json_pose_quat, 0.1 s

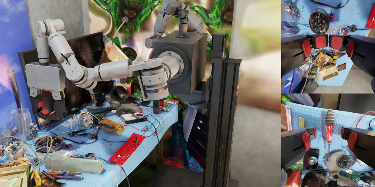R 232 -344 21, -1 0 -100, -10 100 0, 106. L 525 410 191, 0 0 -100, -100 0 0, 0. Camera -420 1593 866, 35 -87 -34, -93 -37 0
{"right": {"position": [0.232, -0.344, 0.021], "rotation": [0.003, 0.048, -0.999, -0.001], "gripper": 0.106}, "left": {"position": [0.525, 0.410, 0.191], "rotation": [0.001, -0.706, 0.708, 0.000], "gripper": 0.000}}

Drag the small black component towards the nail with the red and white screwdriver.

{"right": {"position": [0.231, -0.344, 0.021], "rotation": [0.003, 0.045, -0.999, -0.001], "gripper": 0.070}}
